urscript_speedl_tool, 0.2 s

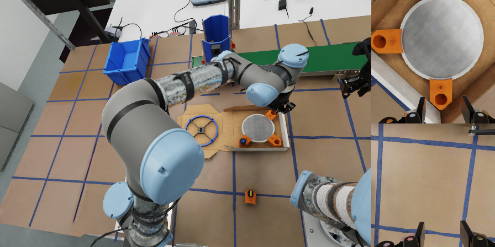R 457 681 378, 0 100 0, 100 0 3, 47. L 208 769 396, -2 100 -2, -66 0 75, 47. Camera 859, -20 89 42, 98 22 0

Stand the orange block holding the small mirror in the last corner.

speedl(in_tool([0.000, 0.000, 0.000, 0.00, 0.00, 0.00]), a=5) # right
rq_move(119) # right
speedl(in_tool([-0.001, 0.000, 0.003, 0.00, 0.00, 0.00]), a=5) # left
rq_move(117) # left
